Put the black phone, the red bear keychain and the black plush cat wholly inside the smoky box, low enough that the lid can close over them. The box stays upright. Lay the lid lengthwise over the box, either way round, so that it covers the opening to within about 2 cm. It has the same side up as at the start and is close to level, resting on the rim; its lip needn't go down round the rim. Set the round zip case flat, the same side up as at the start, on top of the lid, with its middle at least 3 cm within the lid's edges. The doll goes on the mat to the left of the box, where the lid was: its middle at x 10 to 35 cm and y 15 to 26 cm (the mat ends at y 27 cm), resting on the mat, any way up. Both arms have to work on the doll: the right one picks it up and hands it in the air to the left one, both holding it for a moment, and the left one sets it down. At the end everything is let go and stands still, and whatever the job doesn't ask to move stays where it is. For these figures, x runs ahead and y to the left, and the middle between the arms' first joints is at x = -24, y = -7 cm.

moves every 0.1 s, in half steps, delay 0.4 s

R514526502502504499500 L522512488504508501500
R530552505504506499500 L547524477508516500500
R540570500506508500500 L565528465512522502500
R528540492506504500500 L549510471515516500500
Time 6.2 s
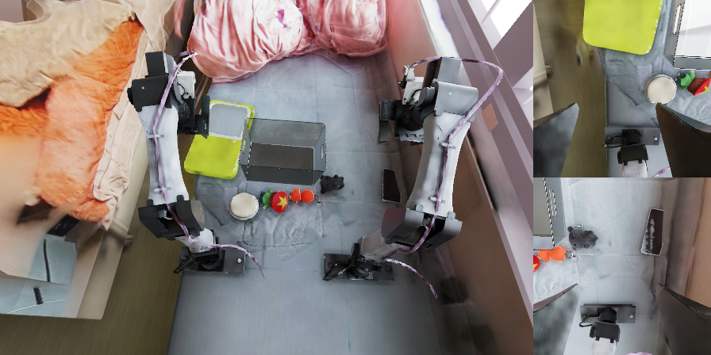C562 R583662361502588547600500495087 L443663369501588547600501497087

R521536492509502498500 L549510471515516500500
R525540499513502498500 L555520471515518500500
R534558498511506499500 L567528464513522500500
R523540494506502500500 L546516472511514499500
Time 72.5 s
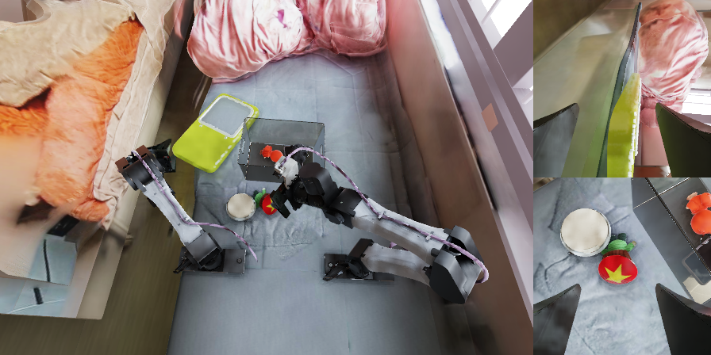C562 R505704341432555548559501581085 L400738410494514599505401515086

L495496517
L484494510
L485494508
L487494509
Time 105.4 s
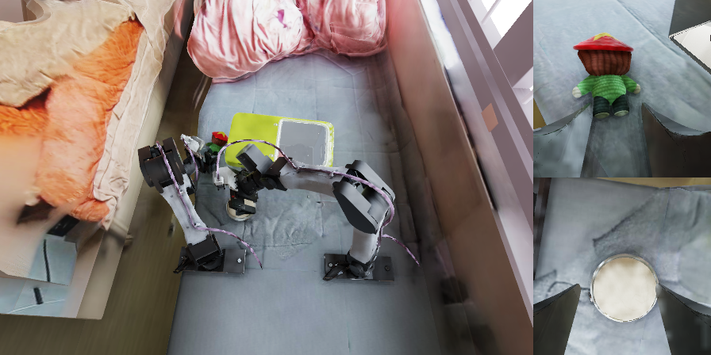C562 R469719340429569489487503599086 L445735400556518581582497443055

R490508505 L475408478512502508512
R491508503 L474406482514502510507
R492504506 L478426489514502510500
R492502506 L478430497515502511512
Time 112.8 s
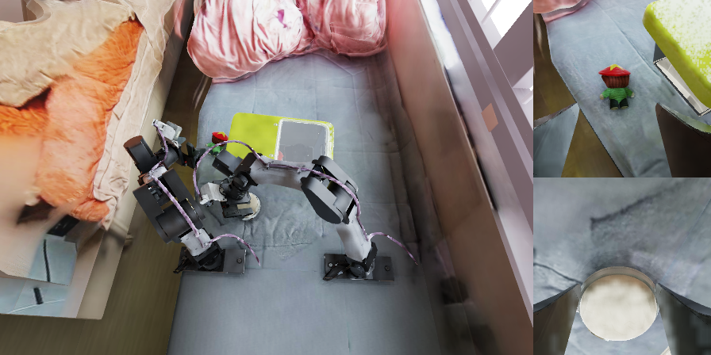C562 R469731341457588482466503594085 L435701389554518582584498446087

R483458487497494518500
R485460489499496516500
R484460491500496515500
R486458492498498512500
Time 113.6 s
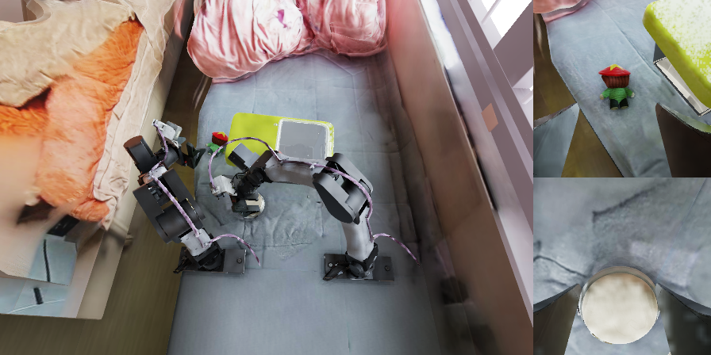C562 R472729341445580477467504594085 L435701389554518582584498446087

R495494503
R497496503
R497496503
R497496503
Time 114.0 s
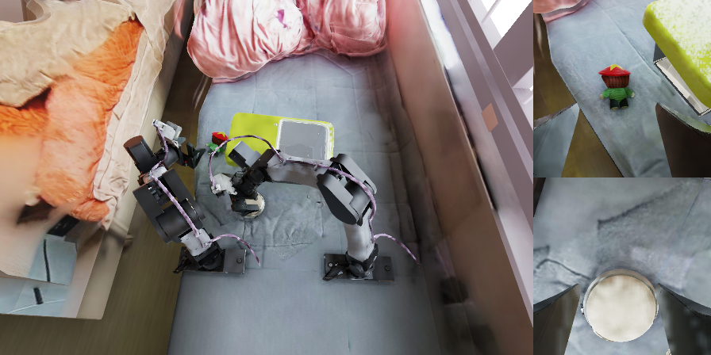C562 R470725340442578476465503594085 L435701389554518582584498446087

R497496503
R497496503
R497496503
R497496503
R497496503
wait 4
R503500505502516501500
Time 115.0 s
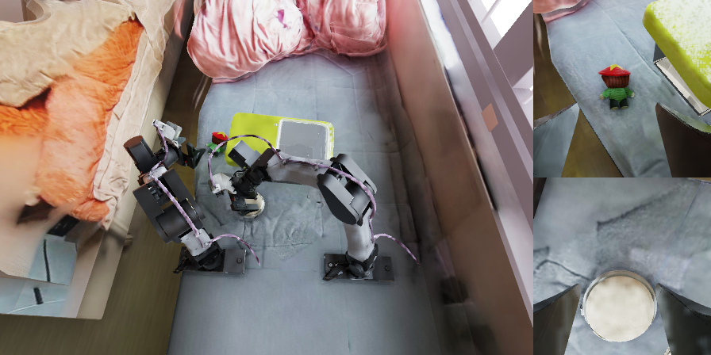C562 R470725341441577476465502594085 L435701389554518582584498446087

R505498510501532502500
R517502507500544500500
R529516500493550496500
R533526502490554493500
R532530499488554492500
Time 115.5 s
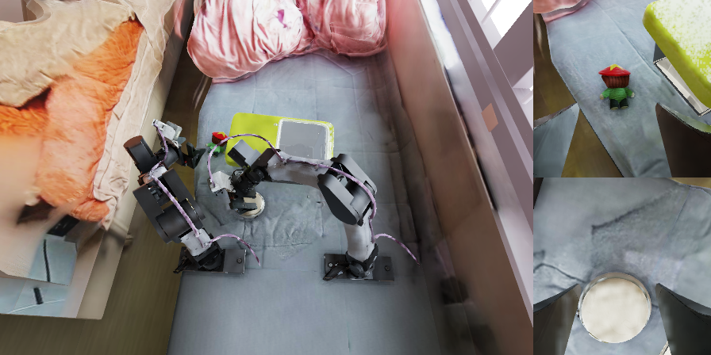C562 R468723343438576480468498595085 L435701389554518582584498446087

R529528500490556493500
R528528498492554493500
R527528500494556494500
R529528502494556494500
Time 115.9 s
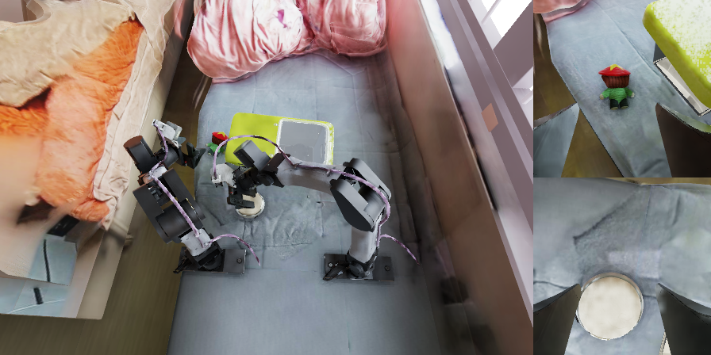C562 R468719346430572498491495599085 L435701389554518582584498446087

R530528505493556496500
R529528507495558496500
R529528507495558496500
R529528507497558497500
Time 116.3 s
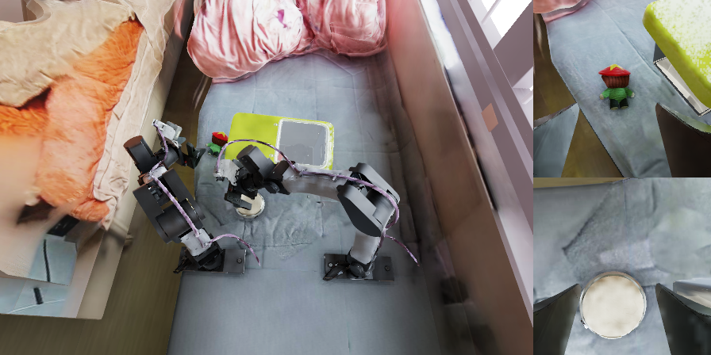C562 R469718348430570513513495599085 L435701389554518582584498446087

R531528509497558497500
R532528512499558498500
R532530512499560498500
R532530512500560500500
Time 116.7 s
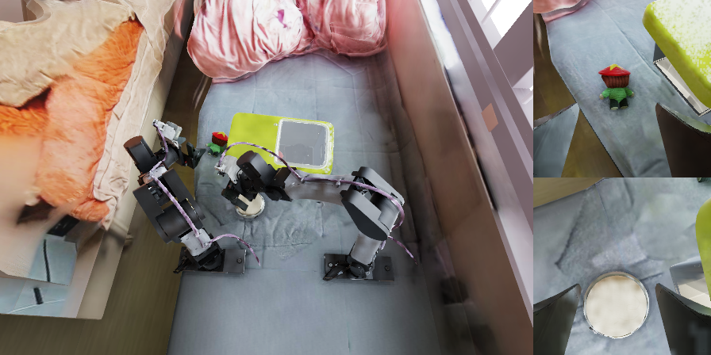C562 R471718350434568532541497591085 L435702389554518582584498446087

R532534512500560500500
R533538514501560498500
R535542515501560498500
R533548514501560496500
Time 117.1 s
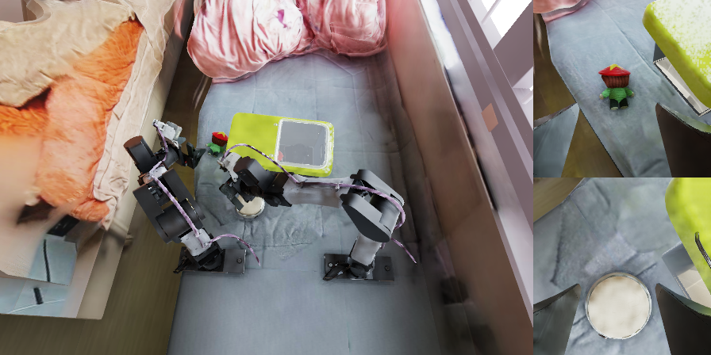C562 R472717352443566548563499578085 L435702389554518582584498446087

R531550509498544493500
R523544507498528491500
R515530507500516494500
R510528503500510492500
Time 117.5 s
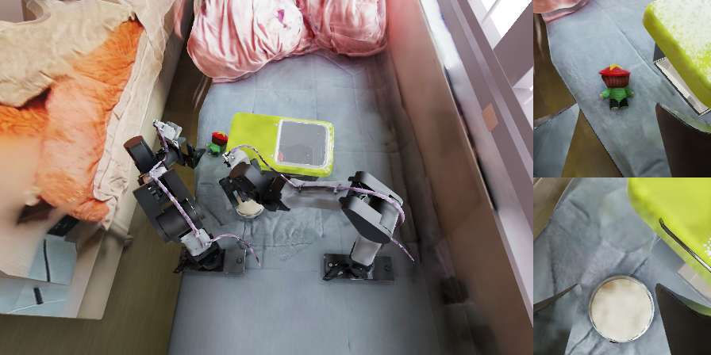C562 R473716354454563563581502558085 L435702389554518582584498446087

R510528501500508492500
R508528500501506490500
R507526498500504492500
R504516499500502494500
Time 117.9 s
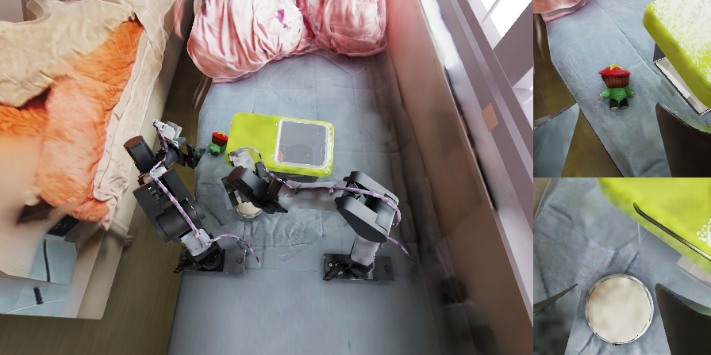C562 R476719355462563567588503547085 L435702389554518582584498446087

R502506499
hold
hold
hold
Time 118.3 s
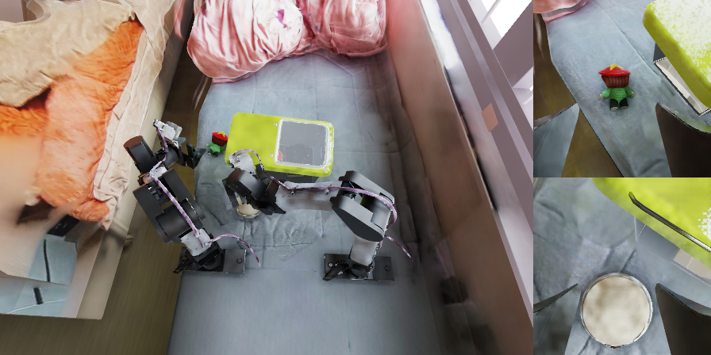C562 R476722355466565568589500545085 L435702389554518582584498446087

R494512494499492502500
R486522490499486502500
R491532487500486500500
R505546483496488493500
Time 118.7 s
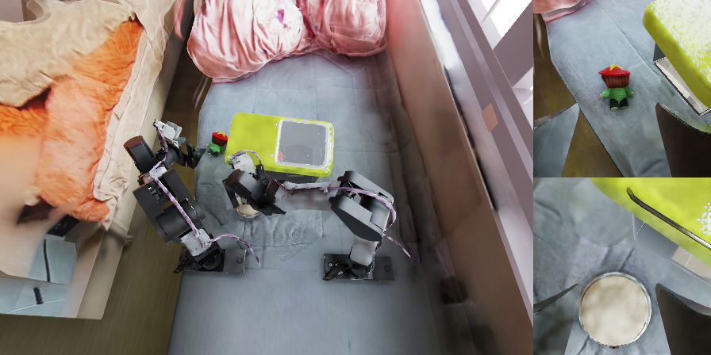C562 R477722355467565569590499544085 L435702389554518582584498446087

R513554483495490490500
R515554486496492493500
R515544486496494493500
R517538484496494493500
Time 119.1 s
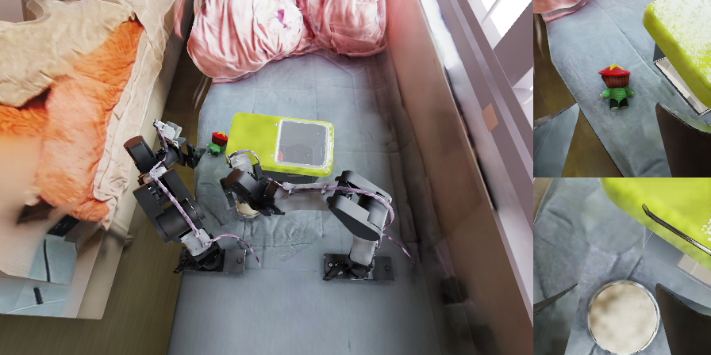C562 R473722355462562569589502546085 L435702389554518582584498446087

R519530479496494493500
R522526475495494494500
R526524468490494491500
R529520465485496489500
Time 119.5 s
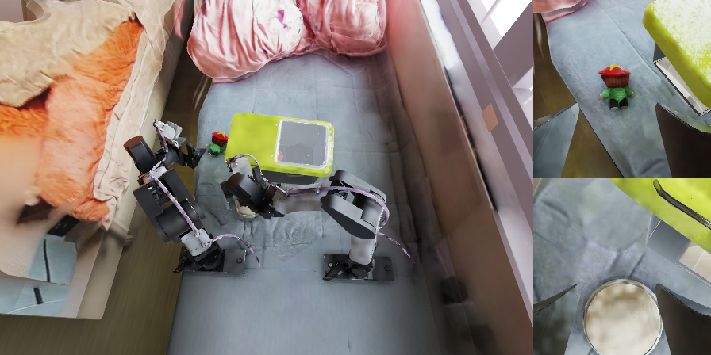C562 R473726355462562569588501547085 L435702389554518582584498446087

R527512460480496490500
R521502458479496494500
R517500459479496494500
R515500457476496495500
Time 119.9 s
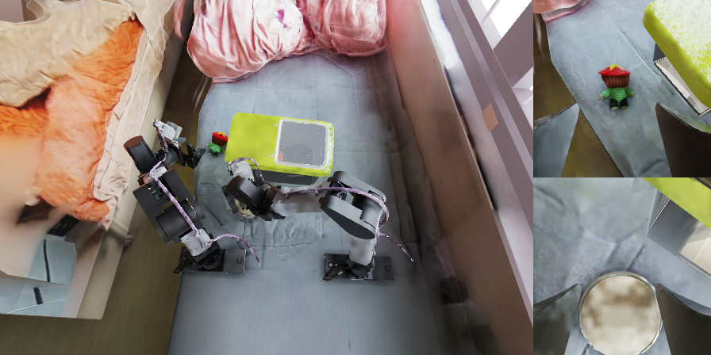C562 R476729353464565567588499548085 L435702389554518582584498446087

R513498456476494495500
R513498456476494495500
R511498455476494495500
R511498455476494495500
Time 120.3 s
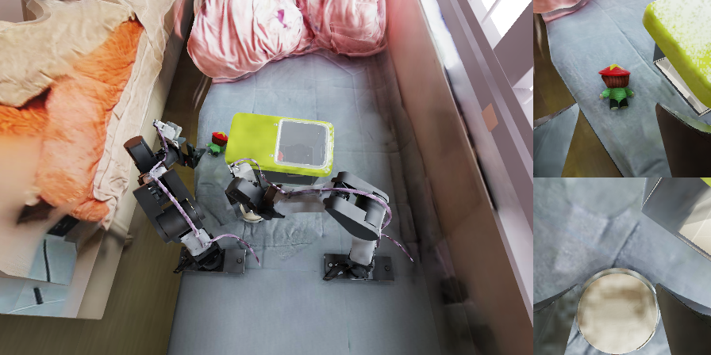C562 R480730348470573561588496547086 L435702389554518582584498446087

R512498453476496497500
R512498453476496497500
R511496457481496501500
R510494461487494502500
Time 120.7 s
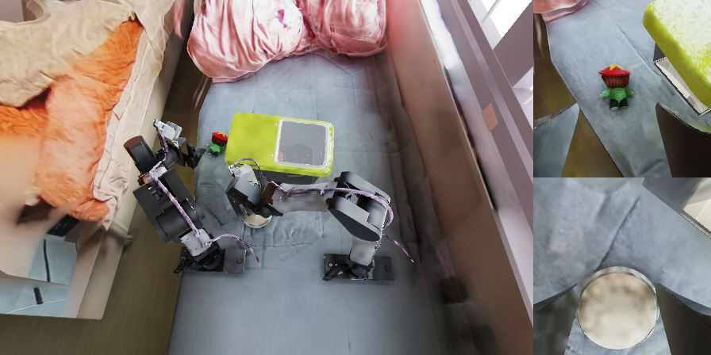C562 R483731344475581553588496548086 L435702389554518582584498446087

R508494467491494503500
R511494472493496504500
R514496475494498505500
R516498476495498503500
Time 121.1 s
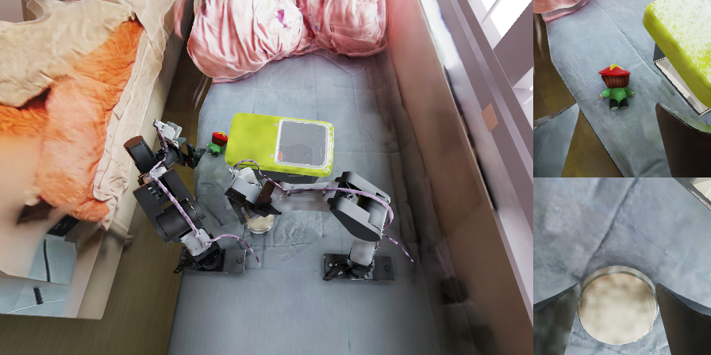C562 R485731339479586546588496548086 L435702389554518582584498446087

R515504479
R514508481
R515514484
R515516484
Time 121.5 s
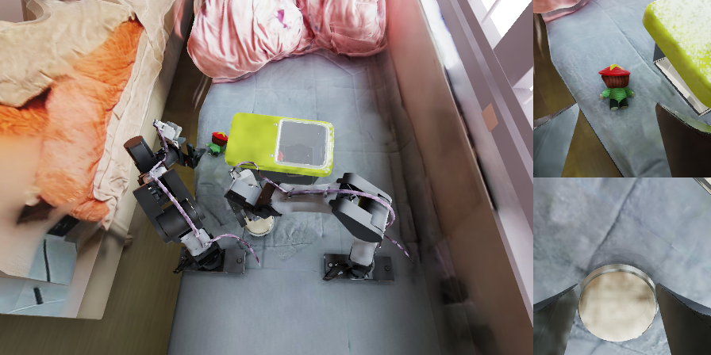C562 R485731337478587544587498549086 L435702389554518582584498446087

R518516482
R518516482
R518514482494498498476
R518514481494498498476
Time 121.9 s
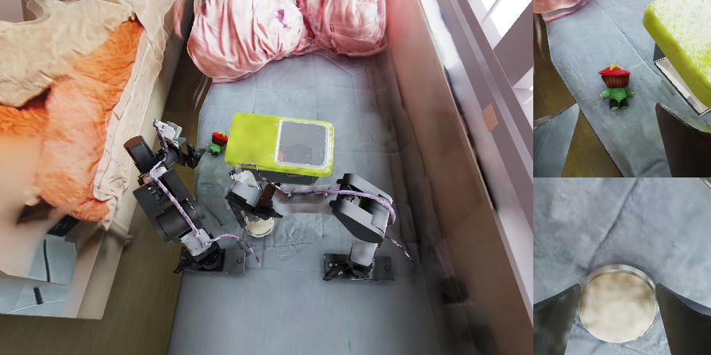C562 R484731336477587544587498549086 L435702389554518582584498446087

R518514481494498498478
R518514481494498498478
R518514482494498498478
R515514486495498496490
